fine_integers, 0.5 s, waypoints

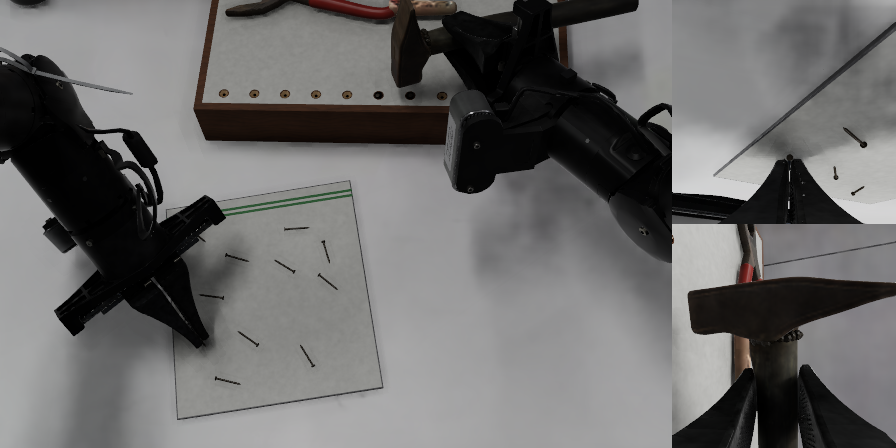R 464 -13 111, 74 64 -19, 28 -4 96, 21. L 246 197 23, -44 -44 -79, 70 -72 1, 0. Camera 3 3 707, 44 11 -89, 7 -99 -9
46376,-1322,11089,11007,18499,16864,2056,24610,19730,2277,25495,10307,-8783,15

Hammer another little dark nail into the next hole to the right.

46375,-1322,11081,11009,18500,16863,0,24586,19852,3233,25579,10317,-8739,0
